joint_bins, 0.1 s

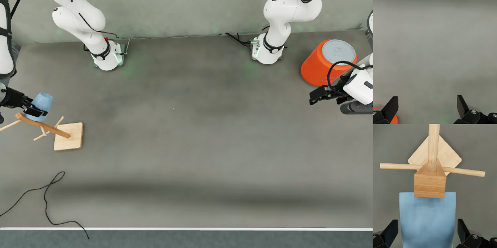R joints -9 -5 -10 -120 3 107 23, 467 -653 301, -11 11 -99, -65 -76 -1, 89. L joints -6 0 2 -94 -1 91 -3, 542 489 440, -5 -2 -100, 0 -100 2, 89. Camera 820 42 1047, -33 -4 -94, 1 100 -5

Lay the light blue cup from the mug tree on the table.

128 128 128 128 128 128 128 244 128 128 128 128 128 128 128 255
